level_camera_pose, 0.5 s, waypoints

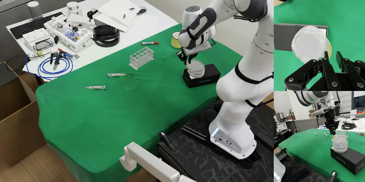R 303 879 1041, 11 99 5, -95 12 -30, 24. Camera 1053, 1 74 68, 100 -1 0
R576720510511599505405512470024

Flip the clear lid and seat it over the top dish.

R570719508550585516419553475031
